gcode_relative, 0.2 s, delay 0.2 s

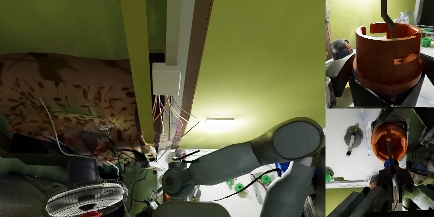R 267 10 217, 18 1 -98, -5 100 0, 6. L 269 9 110, 67 -74 -8, -74 -67 0, 82. Camera 15 54 1300, 49 1 -87, 2 -100 0

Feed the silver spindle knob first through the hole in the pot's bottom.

T1 G91 G1 X-0.2 Y0.1 Z-3.0 A0.0 B0.0 C0.0 S0.0
T2 G91 G1 X0.0 Y0.0 Z0.0 A0.0 B0.0 C0.0 S41.2
